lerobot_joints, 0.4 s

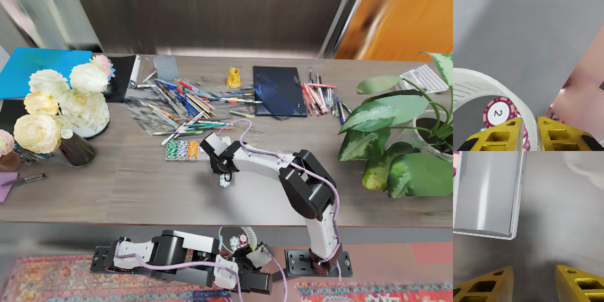R joints 49 120 83 -35 16 36, 337 3 26, 41 6 -91, 16 -99 1, 30. L joints -98 133 62 0 -41 -33, 50 -104 -92, 62 -34 -71, -72 -60 -34, 10. Camera -107 8 869, 52 -2 -86, 1 -100 2
{"right_j1.pos": 48.5, "right_j2.pos": 119.9, "right_j3.pos": 83.3, "right_j4.pos": -34.5, "right_j5.pos": 15.8, "right_j6.pos": 36.2, "right_grip.pos": 32, "left_j1.pos": -98.2, "left_j2.pos": 133.1, "left_j3.pos": 62.3, "left_j4.pos": 0.4, "left_j5.pos": -41.5, "left_j6.pos": -33.3, "left_grip.pos": 10}

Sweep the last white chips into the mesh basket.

{"right_j1.pos": 50.1, "right_j2.pos": 118.3, "right_j3.pos": 75.9, "right_j4.pos": -29.5, "right_j5.pos": 14.6, "right_j6.pos": 36.5, "right_grip.pos": 32, "left_j1.pos": -98.2, "left_j2.pos": 133.1, "left_j3.pos": 62.3, "left_j4.pos": 0.4, "left_j5.pos": -41.5, "left_j6.pos": -33.3, "left_grip.pos": 5}
